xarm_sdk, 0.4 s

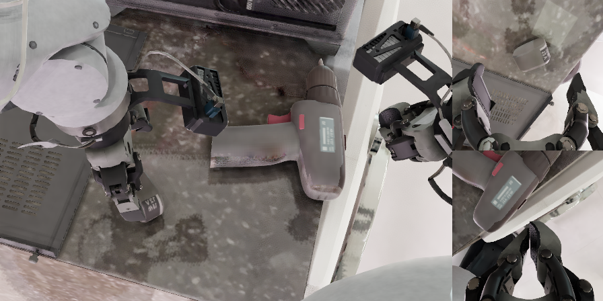R 361 -98 89, 46 29 -84, 53 -85 0, 0. L 342 201 82, 1 -19 -98, -100 -5 0, 95. Camera 8 187 734, 47 -13 -87, -13 -99 7
right.set_servo_cartesian([360.8, -97.5, 89.3, 179.8, -32.7, 32.2])
right.set_gripper_position(0)
left.set_servo_cartesian([341.8, 201.2, 81.5, 179.9, -11.0, -87.1])
left.set_gripper_position(668)

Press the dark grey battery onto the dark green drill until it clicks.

right.set_servo_cartesian([360.6, -97.4, 89.3, 179.7, -32.8, 32.3])
left.set_servo_cartesian([337.2, 200.4, 73.8, 179.8, -11.0, -78.7])
left.set_gripper_position(659)
